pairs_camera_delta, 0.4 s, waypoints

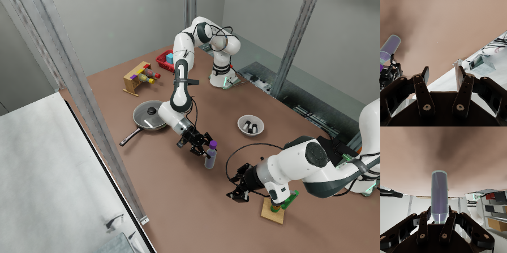R 109 135 1119, 73 67 -10, 61 -59 53, 51. L 152 229 831, -49 45 75, -29 72 -63, 59. Camera 1100, 0 -65 -76

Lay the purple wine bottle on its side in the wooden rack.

R: position x=+2 y=-15 z=-1 rotation rx=+0.8 ry=+0.8 rz=-1.3 grip=-41 | L: position x=+0 y=+0 z=+0 grip=-1
